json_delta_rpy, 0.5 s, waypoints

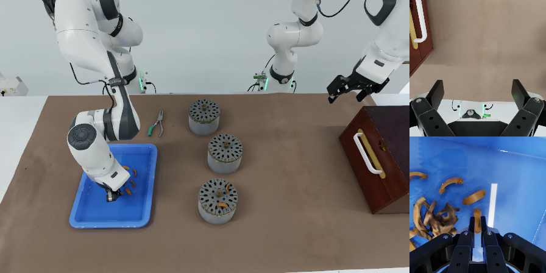R 655 -348 24, 0 0 -100, 99 14 0, 10. L 518 393 330, -14 0 -99, 4 -100 0, 88. Camera 1037 -77 865, -59 5 -80, 5 100 3

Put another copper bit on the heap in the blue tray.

{"right": {"position": {"x": -2.5, "y": -0.5, "z": 2.6}, "rotation": {"roll": -0.1, "pitch": 0.1, "yaw": 0.0}, "grip": 0.01}}
